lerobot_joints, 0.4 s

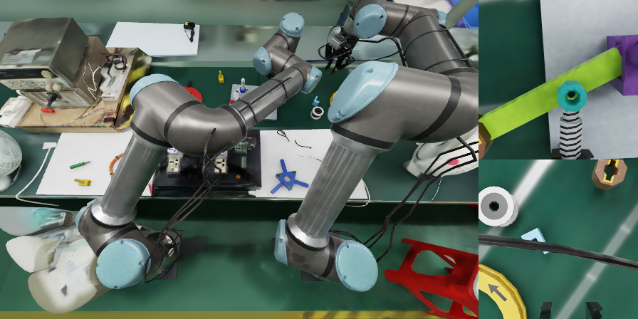R joints 73 -49 59 -99 -90 37, 769 -411 153, 0 0 -100, 81 58 0, 30. L joints 47 -35 46 -112 -84 -34, 752 -175 86, 21 -4 -98, 16 99 0, 16. Camera 76 1 753, 38 0 -93, 1 -100 0
{"right_j1.pos": 72.6, "right_j2.pos": -49.0, "right_j3.pos": 58.5, "right_j4.pos": -99.4, "right_j5.pos": -90.1, "right_j6.pos": 36.8, "right_grip.pos": 34, "left_j1.pos": 46.8, "left_j2.pos": -34.6, "left_j3.pos": 46.4, "left_j4.pos": -111.7, "left_j5.pos": -83.5, "left_j6.pos": -33.5, "left_grip.pos": 18}

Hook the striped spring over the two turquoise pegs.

{"right_j1.pos": 72.6, "right_j2.pos": -49.0, "right_j3.pos": 58.5, "right_j4.pos": -99.4, "right_j5.pos": -90.1, "right_j6.pos": 36.8, "right_grip.pos": 34, "left_j1.pos": 46.9, "left_j2.pos": -34.7, "left_j3.pos": 46.9, "left_j4.pos": -112.2, "left_j5.pos": -83.5, "left_j6.pos": -33.5, "left_grip.pos": 0}
